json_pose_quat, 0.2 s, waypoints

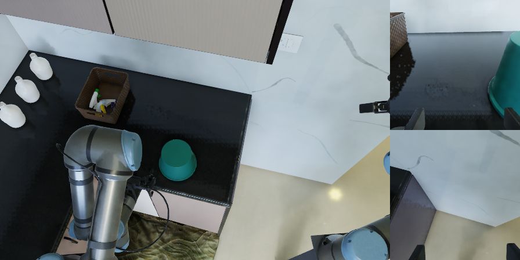R 382 -549 439, 48 -1 -88, -1 -100 0, 88. L 398 233 50, 89 -29 -35, -31 -95 0, 87. Camera -101 50 1274, 47 -3 -88, -7 -100 0
{"right": {"position": [0.382, -0.549, 0.439], "rotation": [0.003, 0.969, -0.005, 0.246], "gripper": 0.088}, "left": {"position": [0.398, 0.233, 0.050], "rotation": [0.088, 0.813, -0.130, 0.561], "gripper": 0.087}}

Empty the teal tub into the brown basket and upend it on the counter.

{"done": true}
